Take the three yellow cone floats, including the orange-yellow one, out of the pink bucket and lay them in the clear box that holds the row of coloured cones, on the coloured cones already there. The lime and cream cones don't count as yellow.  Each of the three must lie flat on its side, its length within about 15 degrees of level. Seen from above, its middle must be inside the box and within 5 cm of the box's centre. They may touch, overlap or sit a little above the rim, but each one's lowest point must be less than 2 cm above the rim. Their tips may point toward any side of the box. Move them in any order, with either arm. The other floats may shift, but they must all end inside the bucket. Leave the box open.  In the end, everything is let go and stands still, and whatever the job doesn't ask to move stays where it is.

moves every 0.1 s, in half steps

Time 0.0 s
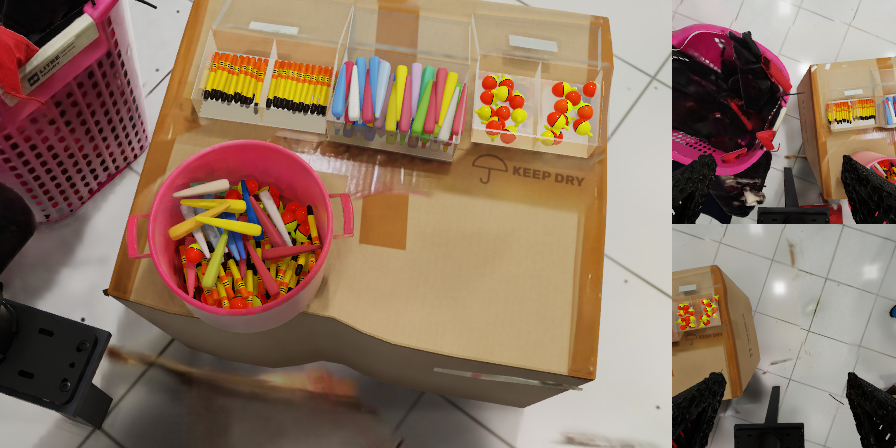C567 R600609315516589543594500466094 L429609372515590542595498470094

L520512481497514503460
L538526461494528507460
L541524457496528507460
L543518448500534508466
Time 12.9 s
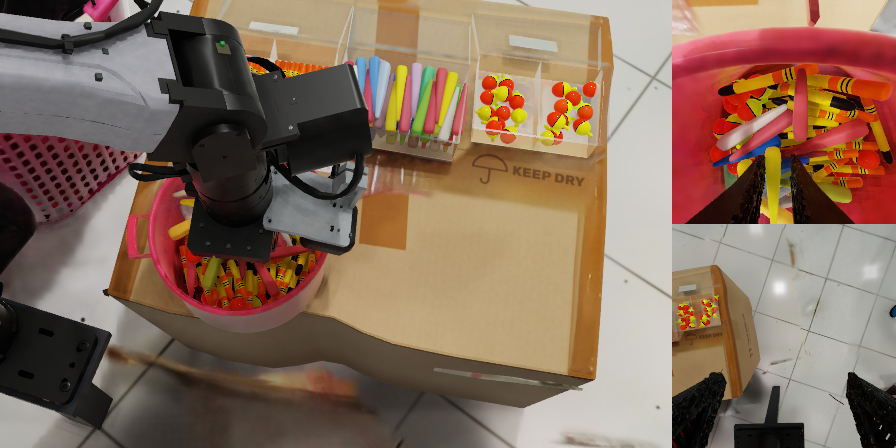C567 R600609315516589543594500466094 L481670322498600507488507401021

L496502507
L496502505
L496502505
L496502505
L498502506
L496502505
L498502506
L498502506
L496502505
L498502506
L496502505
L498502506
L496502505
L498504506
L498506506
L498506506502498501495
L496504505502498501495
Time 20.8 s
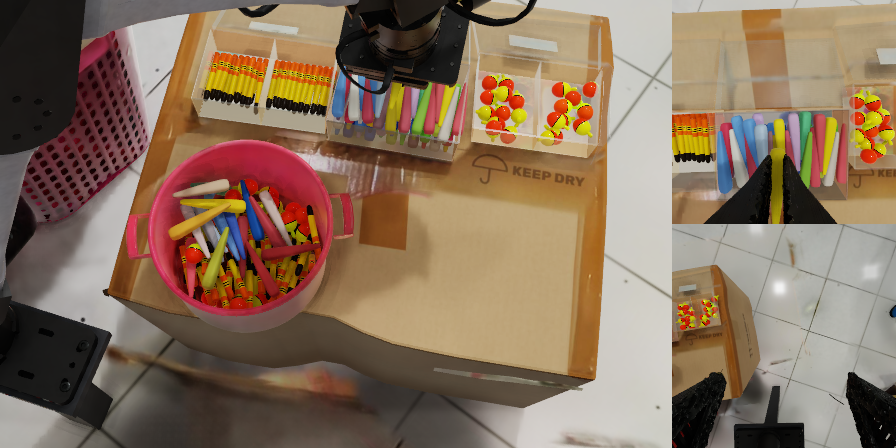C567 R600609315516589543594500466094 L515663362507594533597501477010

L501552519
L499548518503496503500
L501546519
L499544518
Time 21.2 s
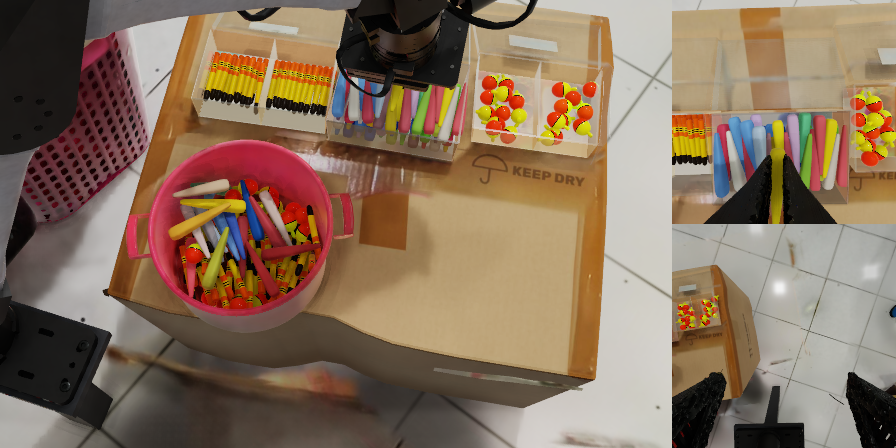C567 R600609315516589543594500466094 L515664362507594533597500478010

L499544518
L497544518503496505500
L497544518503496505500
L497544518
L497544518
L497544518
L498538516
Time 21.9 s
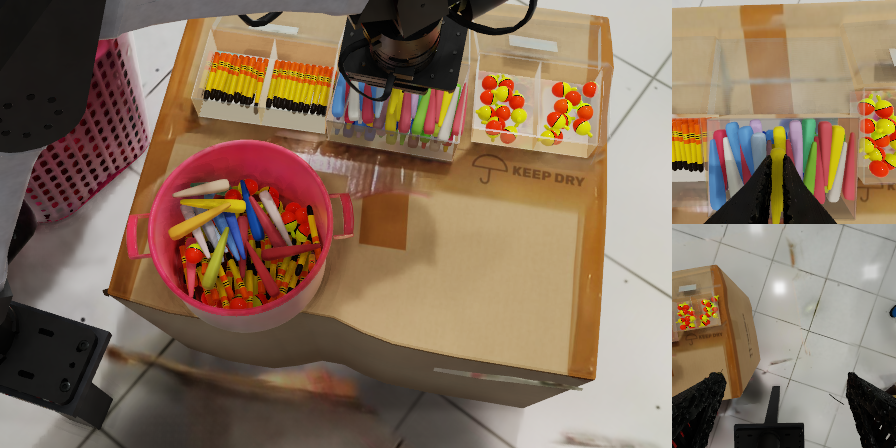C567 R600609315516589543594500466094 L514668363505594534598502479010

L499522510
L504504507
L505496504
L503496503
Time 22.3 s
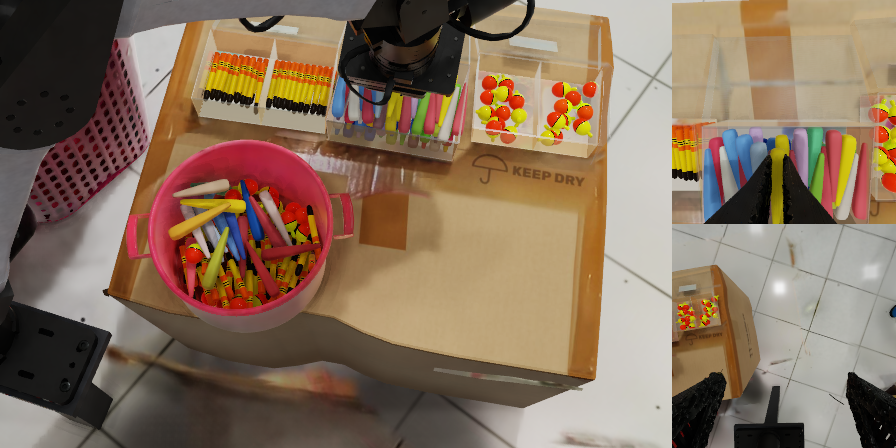C567 R600609315516589543594500466094 L514670364504594534598503479010

L501496502
L502498501
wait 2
L502498501501500498514
L502496501501500498507
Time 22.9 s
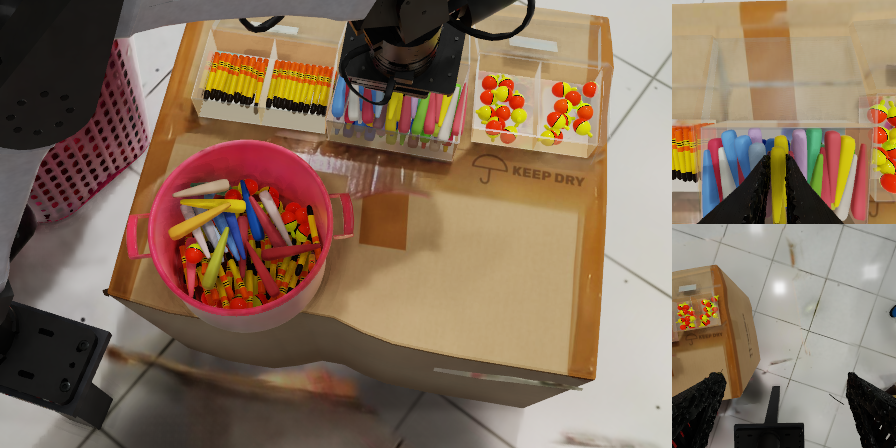C567 R600609315516589543594500466094 L515670364505594534598503479017

hold
hold
hold
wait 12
L492458492499508504500
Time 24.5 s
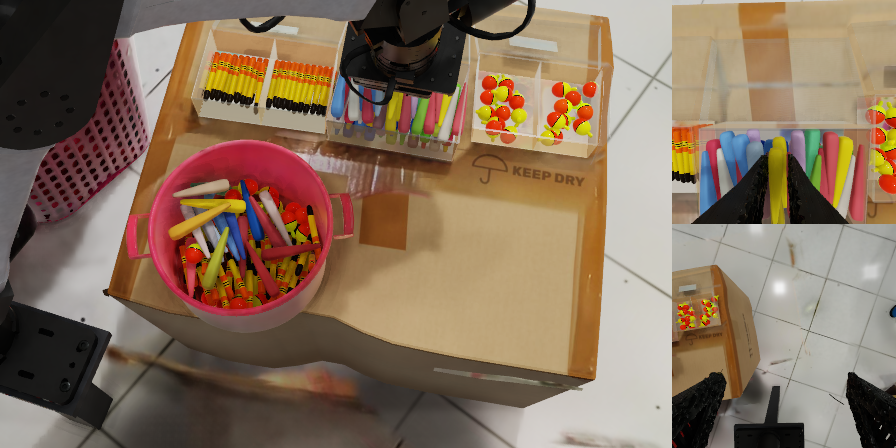C567 R600609315516589543594500466094 L515670364505594534598503479017

L485418486497514510500
L468394466496526515500
L451382445494536521500
L433408428493540527500
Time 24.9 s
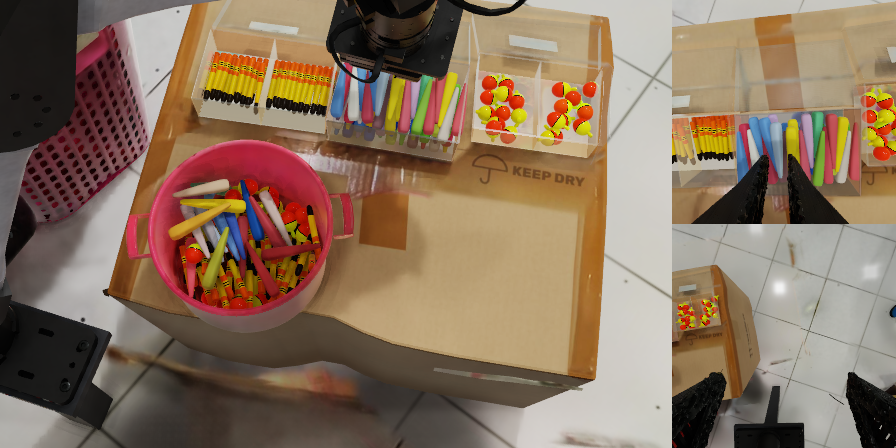C567 R600609315516589543594500466094 L511659362502594533596508472017

L427438418490542528500
L438466423491538526500
L430488421490538530500
L430494423490538530500
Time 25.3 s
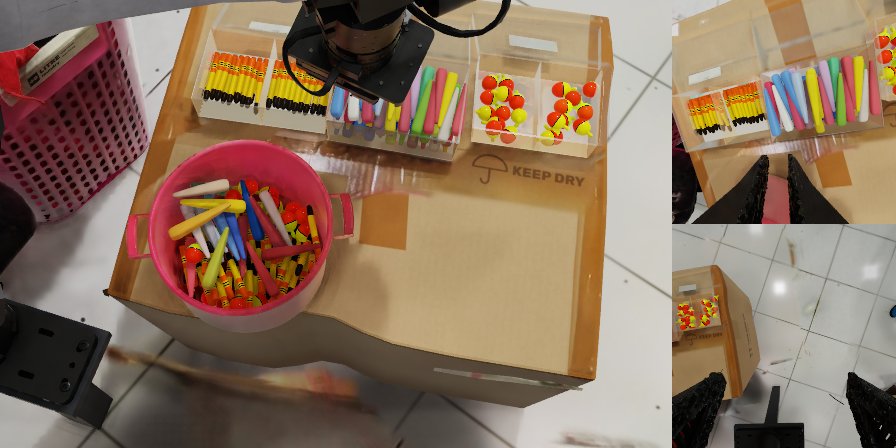C567 R600609315516589543594500466094 L502653352496595530589517457017

L435492428491536526500
L435486428493536525500
L433484428493538525500
L436486433494534523500
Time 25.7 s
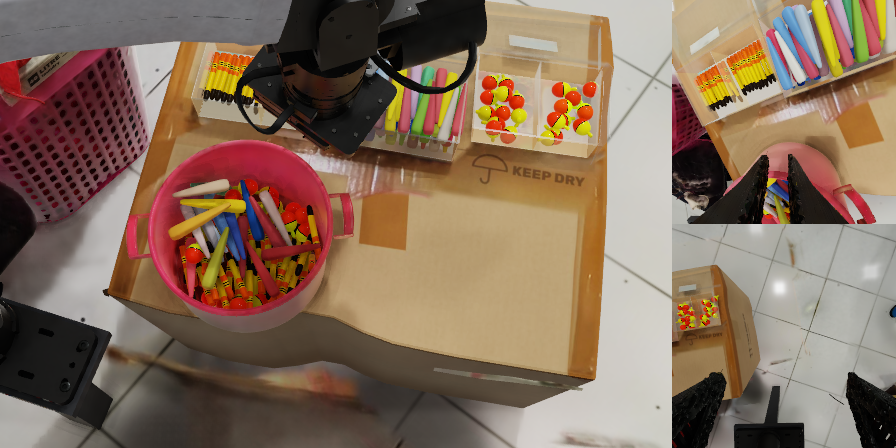C567 R600609315516589543594500466094 L493653341490596527579524444017

L432488431493536525500
L429488433493536527500
L431490435493534527500
L426496436493534527500
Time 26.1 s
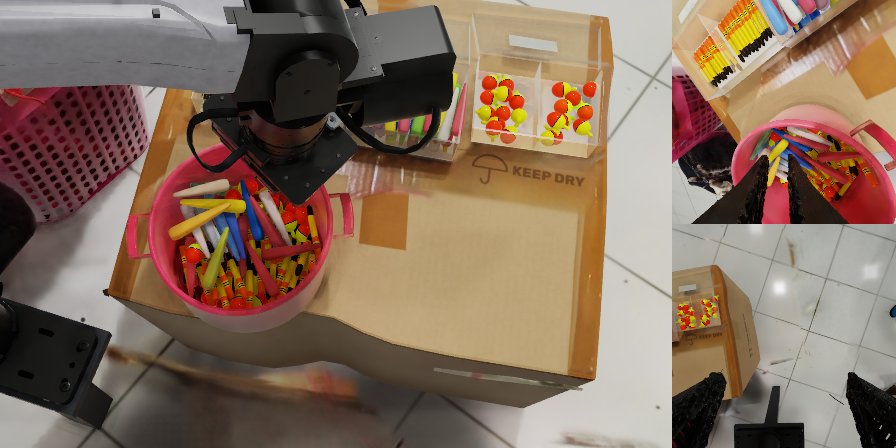C567 R600609315516589543594500466094 L485653332486595526568529432017

L425504442495534528500
L424508446495532528500
L446500462496524522500
L458508478496518515500
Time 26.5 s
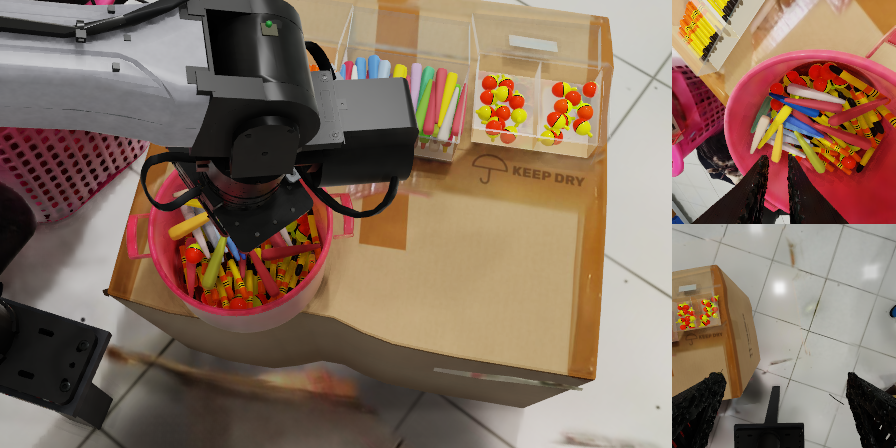C567 R600609315516589543594500466094 L477655325480594526556533424017

L463514490496514514500
L463522490497514512500
L475518493498514508500
L487514494499512502500
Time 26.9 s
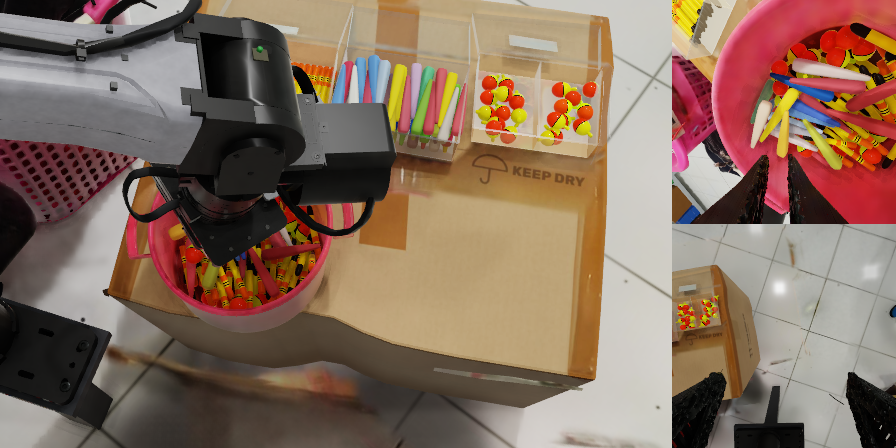C567 R600609315516589543594500466094 L471659324474593525551535422017

L495510496500512500500
L497508497501510498500
L497508497500510500500
L495508496500510500500
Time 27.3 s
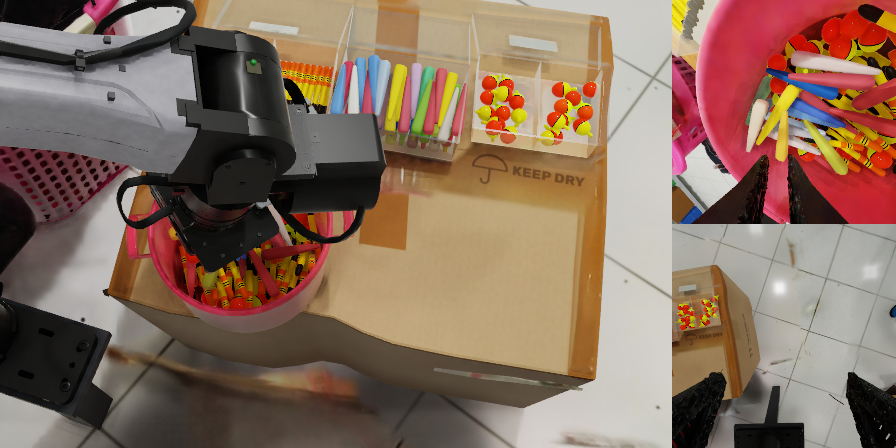C567 R600609315516589543594500466094 L470662323474593525550535421017

L497506497500510500500
L499502498501510498500
L502496499501510498500
L505494497501508498500
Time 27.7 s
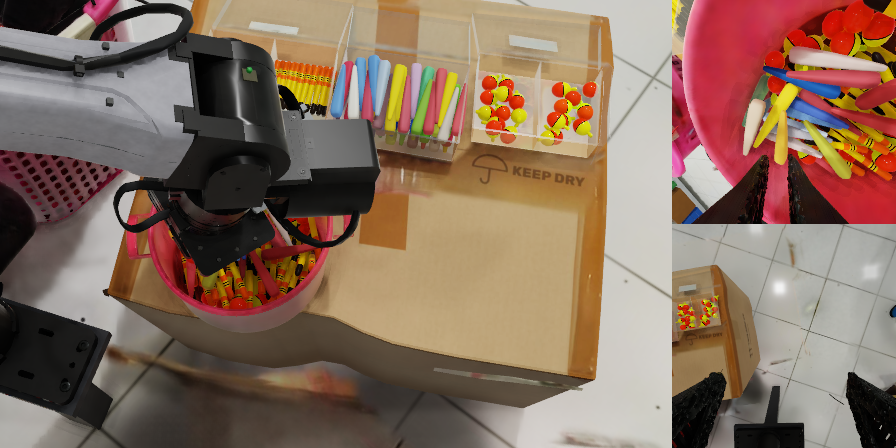C567 R600609315516589543594500466094 L469663323474593525549535421017

L503494497501508498500
L503494497500508500500
L503494497500508500500
L501494498500508500500
L503494497500508500500
L503494497500508500500
L502494499500508500500
L503494497500508500500
L503494497500508500500
L503494497500508500500
L502494499500508500500
L502494499500508500500
L502494499500506500500
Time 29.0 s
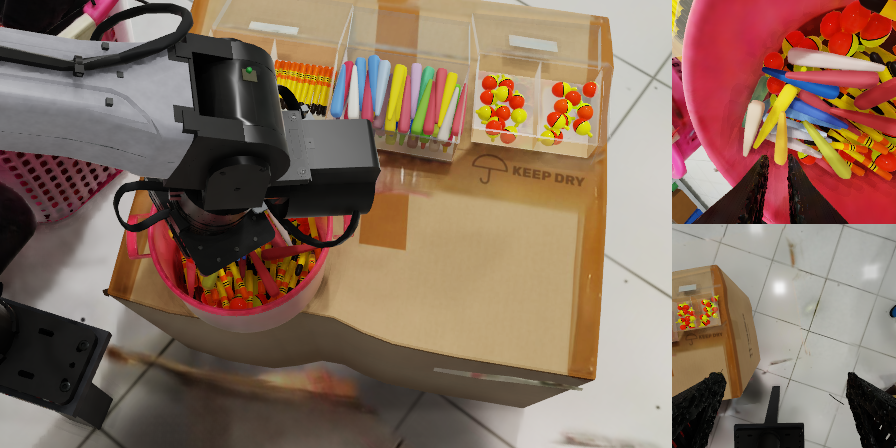C567 R600609315516589543594500466094 L469663323474593525548535420017

L502494499
L502494499
L503494497
L503494497
L502494499
L501494498
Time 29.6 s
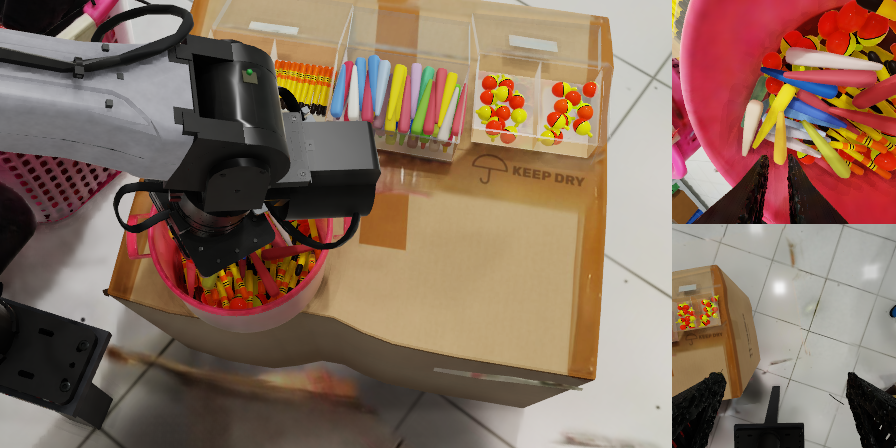C567 R600609315516589543594500466094 L469663323474593526548535420017

L501494498
L501494498
L501494498
L498504499
L496512501500506500500
L494518500
L495522503
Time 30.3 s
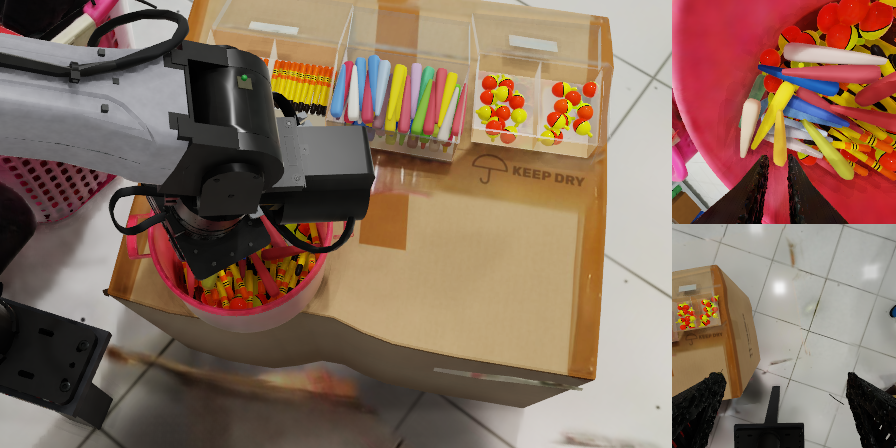C567 R600609315516589543594500466094 L468664323475593526546535419017

L499520504
L500520506
L498520508
L498520508
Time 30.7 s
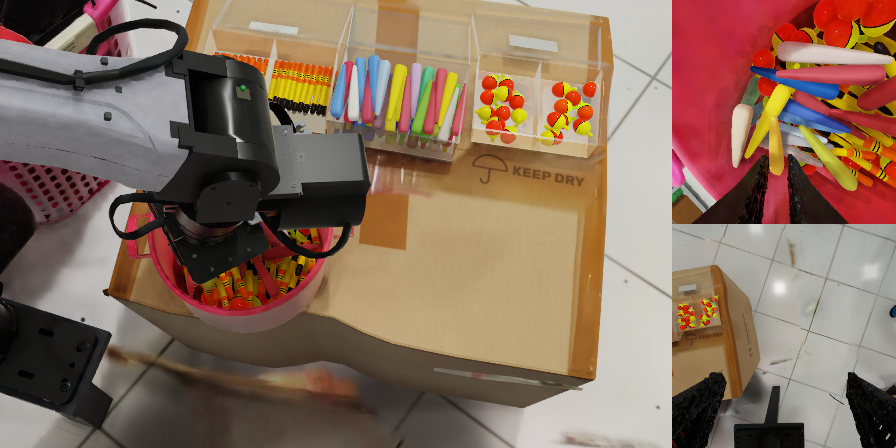C567 R600609315516589543594500466094 L468667323475593526545535418017

L498516506
L498510506
L498508506
L498506506
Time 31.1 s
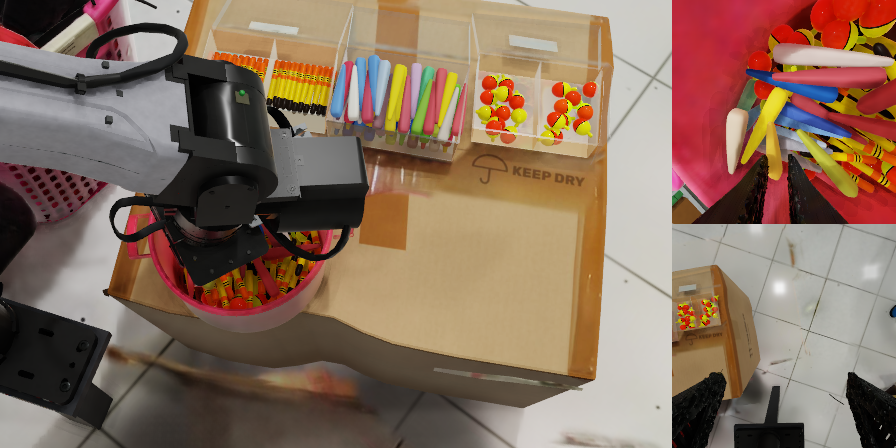C567 R600609315516589543594500466094 L469668323476593527544535418017

L496506505
L496506505
L496506505
L496506505
L496506505
L495506505
L495506503
L498504501
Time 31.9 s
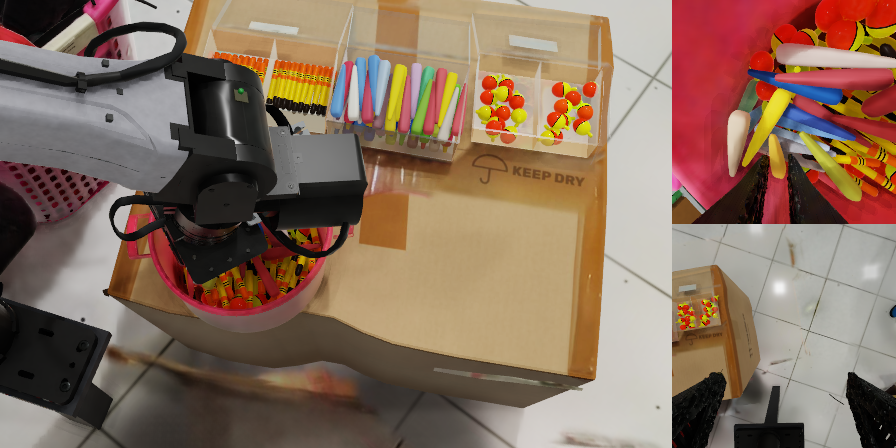C567 R600609315516589543594500466094 L468668324476593527545535418017

hold
hold
hold
hold
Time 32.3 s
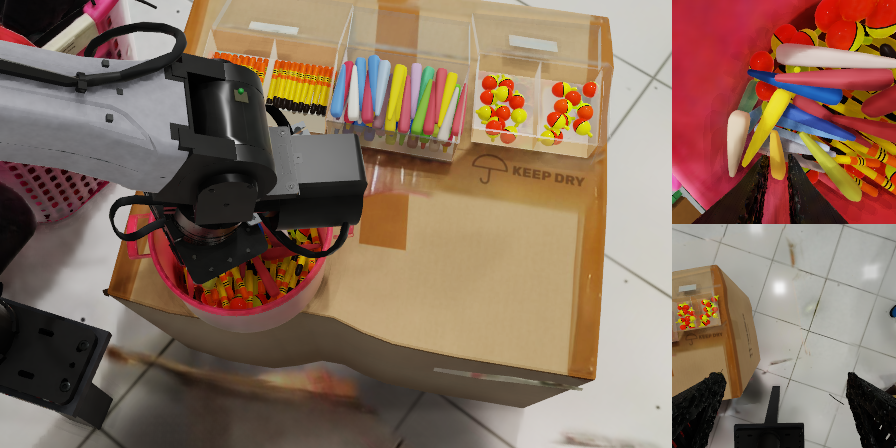C567 R600609315516589543594500466094 L468668324476593527545535418017

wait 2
L500502500500500500495
L498502499499500502495
L498502499499500502494
L498502499499500502495
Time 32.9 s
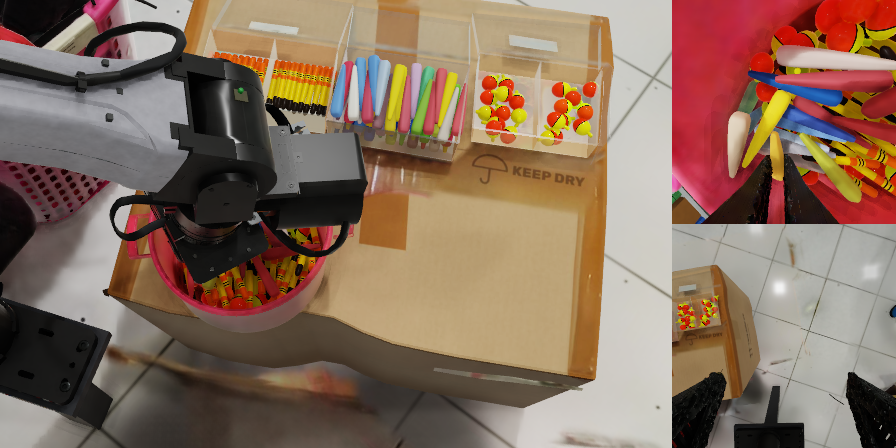C567 R600609315516589543594500466094 L468668324476593527545535418010

L498502499499500502495
L498502499499500502495
L498502499499500502495
L498502499499500502495
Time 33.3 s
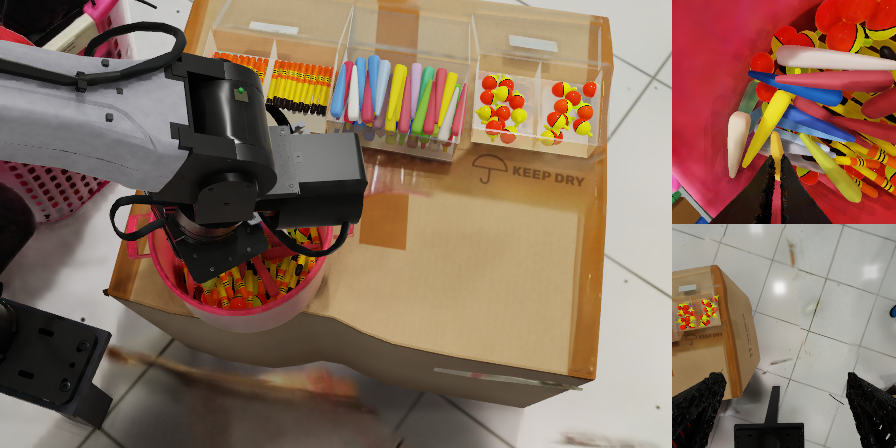C567 R600609315516589543594500466094 L468668324476593527545535418007

L498502499499500502495
L501494498499500502507
L501486496
L504472493
L507458489
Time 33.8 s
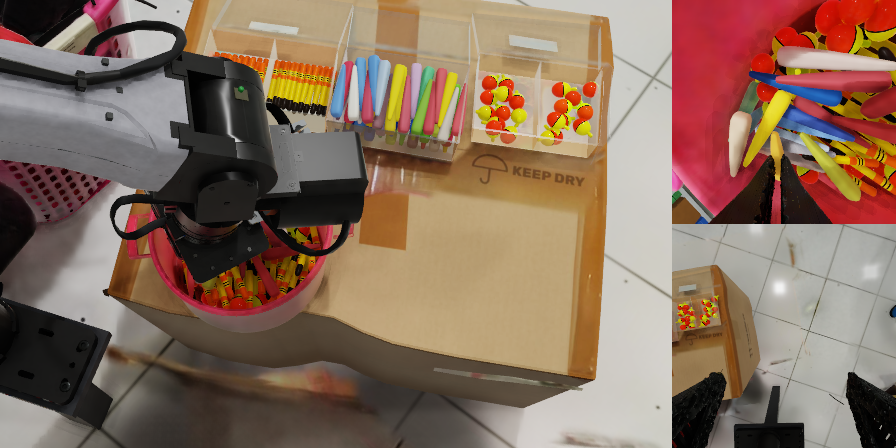C567 R600609315516589543594500466094 L469667324476593527545535418007

L508440488496490501500
L500430485489480501500
L492426483483470502500
L484426481477462502500
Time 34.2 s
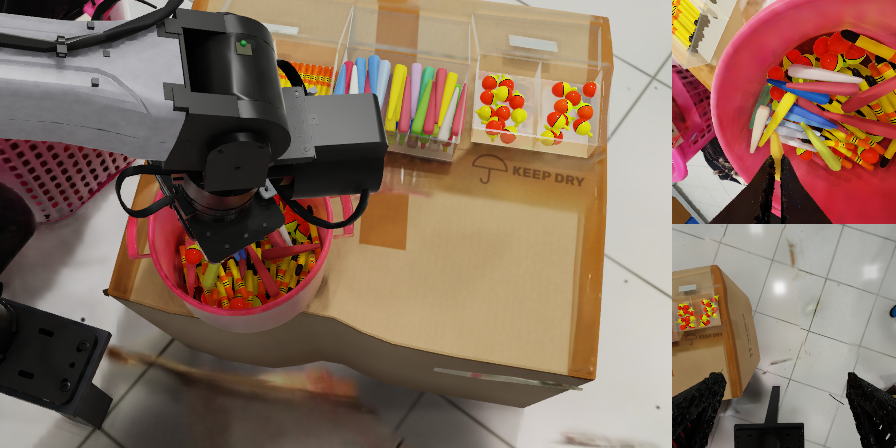C567 R600609315516589543594500466094 L472658324478595523552531420007

L478448482480470505500
L477468479484480506500
L478486475487488509500
L485490479490492506500
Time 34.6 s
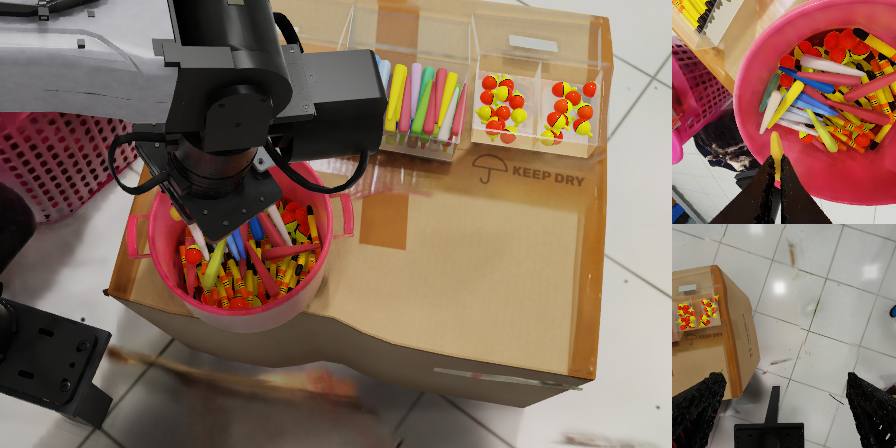C567 R600609315516589543594500466094 L471654324476596517558528424007

L488490482491492504500
L492490483493492504500
L492490483493492504500
L492490485493494502500
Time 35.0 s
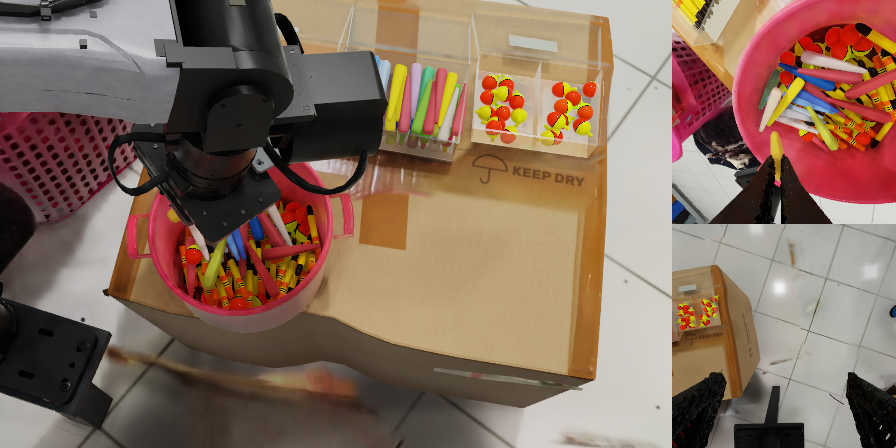C567 R600609315516589543594500466094 L470654324475595517558528424007

L494488486493494502500
L494488486493494502500
L494488486493494502500
L494488486493494502500
L494488486493494502500
L495490486494494500500
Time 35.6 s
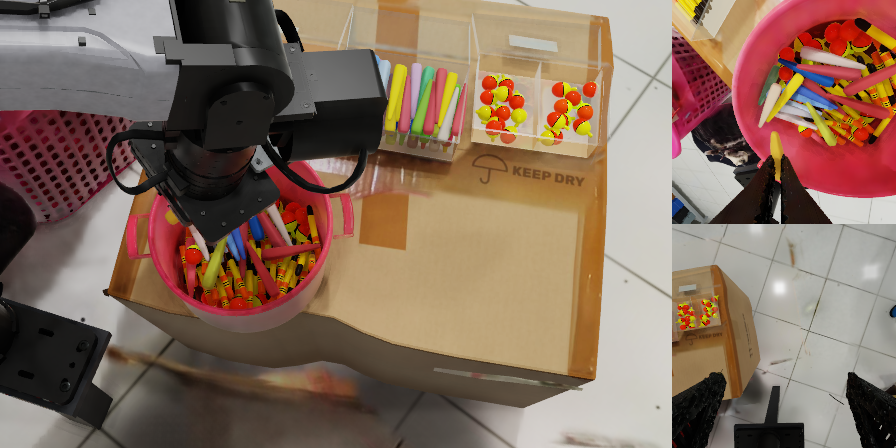C567 R600609315516589543594500466094 L470653323475596515559527424007

L496494491
L498498493
L499498496
hold
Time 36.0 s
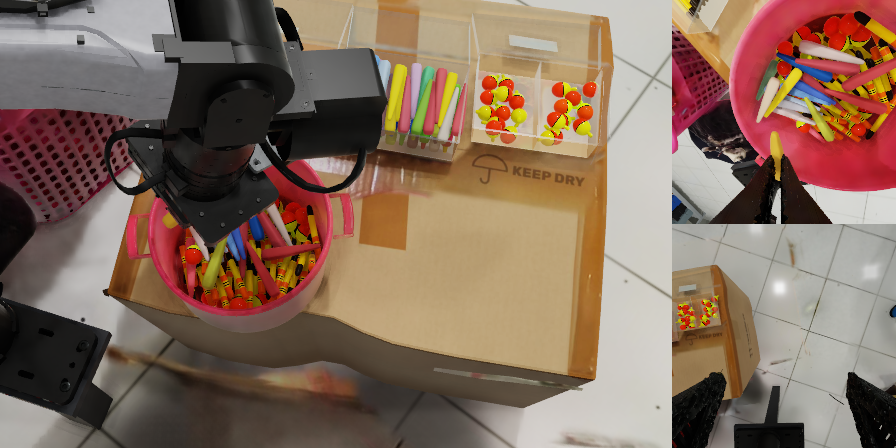C567 R600609315516589543594500466094 L470653322474596513560527425007

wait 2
L524496517495492496500
L549496534490482491500
L561496544489478489500
L564502547487476488500
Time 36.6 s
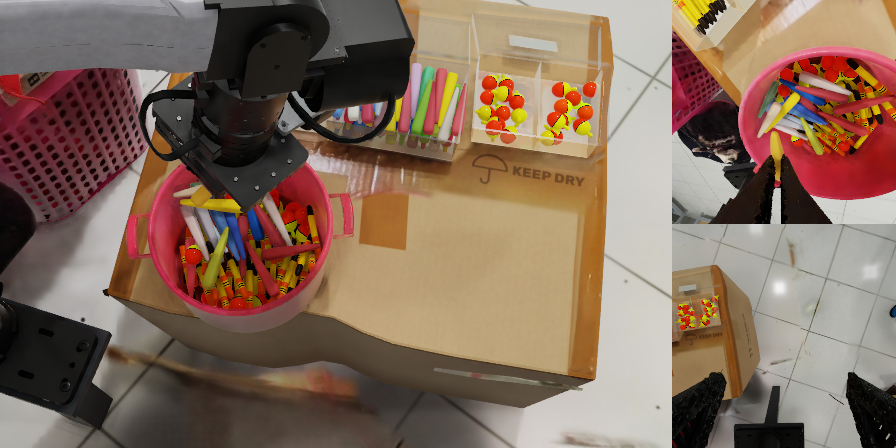C567 R600609315516589543594500466094 L476652328476597507569522431007

L569502544485476486500
L567502541485478486500
L569504542485476486500
L569504542483474487500
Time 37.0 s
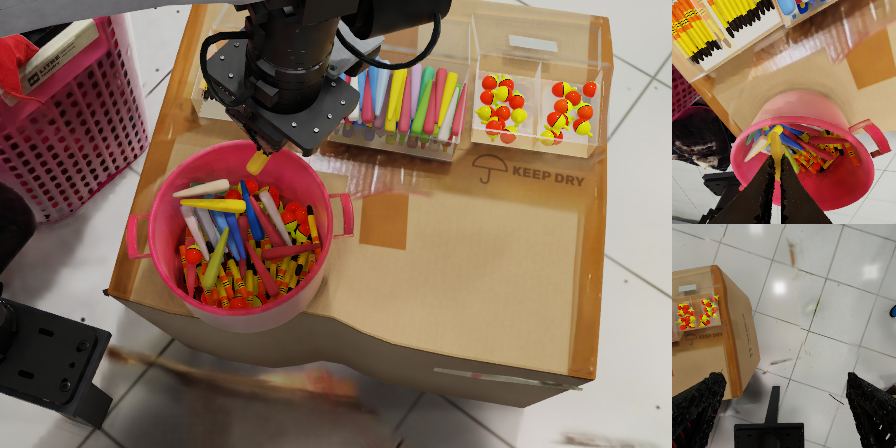C567 R600609315516589543594500466094 L487651336483599498579512439007

L566504539483474487500
L566506539483474487500
L564506538481472486500
L563504536482474489500
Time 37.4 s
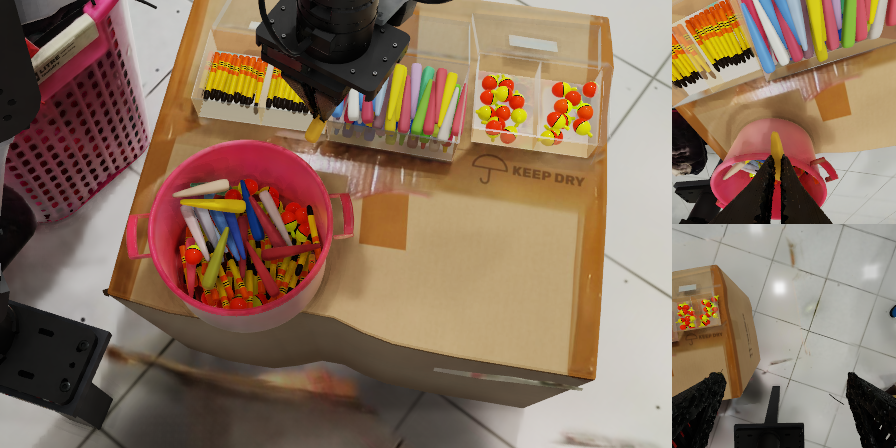C567 R600609315516589543594500466094 L498651344492599490587502451007

L566510539480472488500
L566514539480472488500
L561516533480472488500
L557532532480472488500
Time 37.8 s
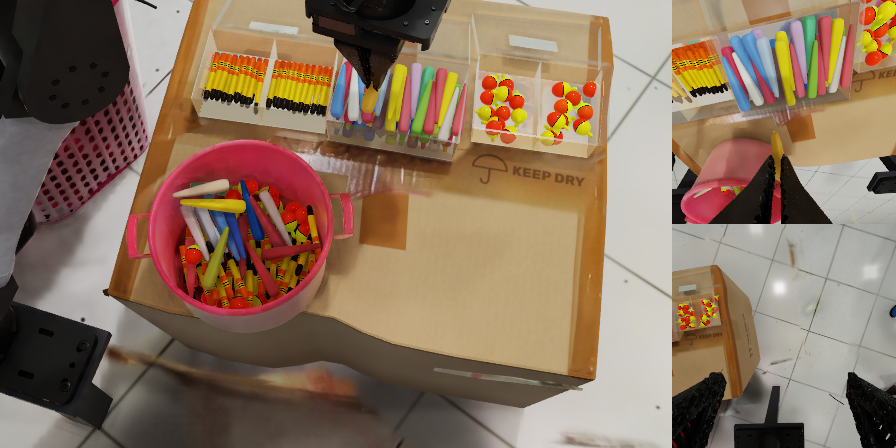C567 R600609315516589543594500466094 L509653351501598483593493464007

L554542529478472488500
L553548527480472488500
L539538517486480492500
L532538513490488491500
